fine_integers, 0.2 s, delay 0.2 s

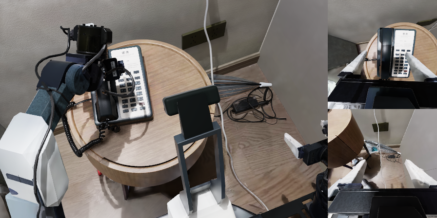R 140 -329 25, 87 1 -50, -2 -100 -4, 101. L 443 117 121, 57 -12 -81, -18 -98 1, 101. Camera -44 127 877, 40 -15 -91, -35 -94 0
14045,-32940,2451,-26959,553,-15582,10120,44288,11742,12100,29137,-2569,9416,10079

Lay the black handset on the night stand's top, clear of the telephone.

14044,-32940,2451,-26960,553,-15582,10120,44371,11504,11960,29155,-2561,9428,10079
